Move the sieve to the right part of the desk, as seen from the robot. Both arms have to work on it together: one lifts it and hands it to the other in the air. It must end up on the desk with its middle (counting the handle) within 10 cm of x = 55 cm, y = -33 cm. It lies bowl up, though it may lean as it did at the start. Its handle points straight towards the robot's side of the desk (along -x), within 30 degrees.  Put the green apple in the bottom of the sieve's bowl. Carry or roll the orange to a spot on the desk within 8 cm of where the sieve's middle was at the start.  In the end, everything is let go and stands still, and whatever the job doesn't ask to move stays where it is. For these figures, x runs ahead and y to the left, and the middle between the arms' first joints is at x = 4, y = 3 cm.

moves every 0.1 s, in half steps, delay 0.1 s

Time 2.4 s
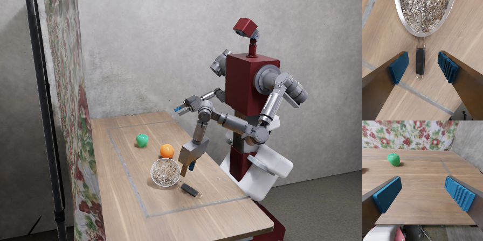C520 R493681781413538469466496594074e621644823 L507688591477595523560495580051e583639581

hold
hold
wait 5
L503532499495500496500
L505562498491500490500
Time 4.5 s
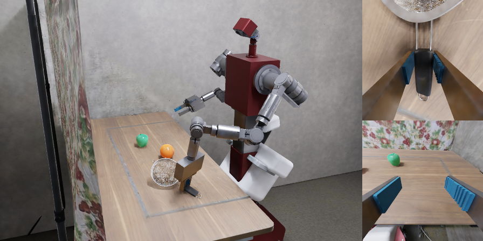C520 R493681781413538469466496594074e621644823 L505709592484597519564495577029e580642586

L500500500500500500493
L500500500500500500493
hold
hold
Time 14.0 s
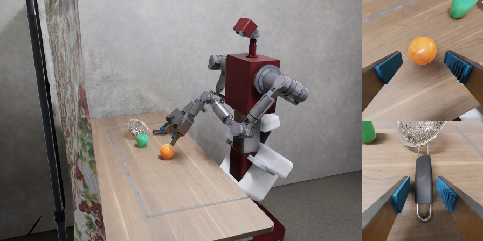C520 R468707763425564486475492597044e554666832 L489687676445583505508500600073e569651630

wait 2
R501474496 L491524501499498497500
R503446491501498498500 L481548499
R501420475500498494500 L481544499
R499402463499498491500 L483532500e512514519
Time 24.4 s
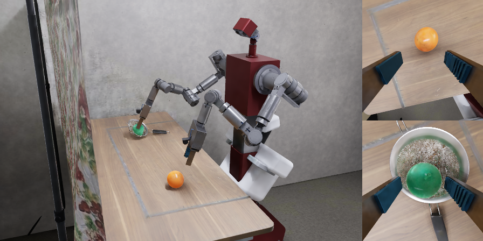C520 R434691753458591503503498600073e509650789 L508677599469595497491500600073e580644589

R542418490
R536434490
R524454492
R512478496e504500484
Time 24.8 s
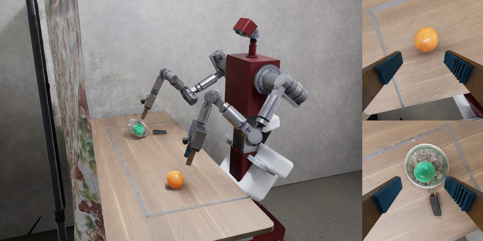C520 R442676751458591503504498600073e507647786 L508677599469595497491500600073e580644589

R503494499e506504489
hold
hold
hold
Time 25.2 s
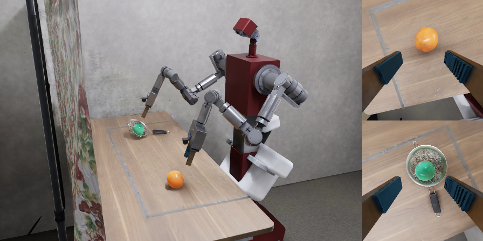C520 R443674750457590503504499600073e507647784 L508677599469595497491500600073e580644589

hold
hold
hold
hold
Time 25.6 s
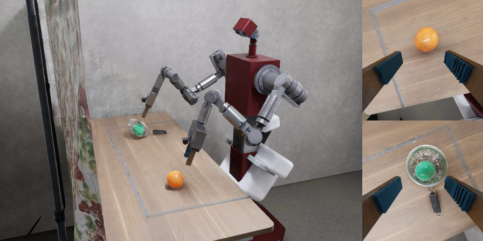C520 R443674750457590503504499600073e507647784 L508677599469595497491500600073e580644589

hold
hold
hold
hold
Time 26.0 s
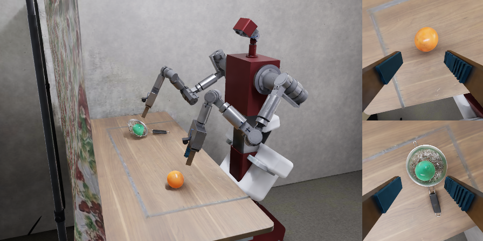C520 R443674750457590503504499600073e507647784 L508677599469595497491500600073e580644589

hold
hold
hold
hold
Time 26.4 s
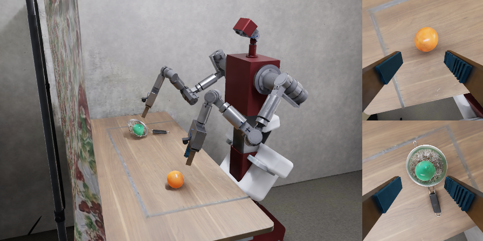C520 R443674750457590503504499600073e507647784 L508677599469595497491500600073e580644589

done
